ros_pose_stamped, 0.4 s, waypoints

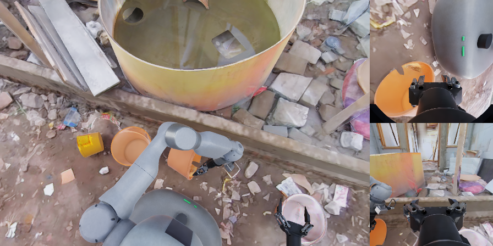R 419 -338 515, 93 25 -29, 26 -97 0, 97. L 350 67 228, -48 33 -82, -83 13 54, 55. Camera 188 41 1411, 30 19 -94, 55 -84 0
right_pose: {position: {x: 0.4189, y: -0.3378, z: 0.5155}, orientation: {x: -0.794, y: -0.107, z: -0.593, w: 0.077}}
right_gripper: {position: 0.0966}
left_pose: {position: {x: 0.3498, y: 0.0669, z: 0.2281}, orientation: {x: 0.591, y: -0.748, z: -0.290, w: 0.091}}
left_gripper: {position: 0.0546}

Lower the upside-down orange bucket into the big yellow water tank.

left_pose: {position: {x: 0.3100, y: 0.1100, z: 0.1630}, orientation: {x: 0.592, y: -0.746, z: -0.290, w: 0.092}}
left_gripper: {position: 0.0559}
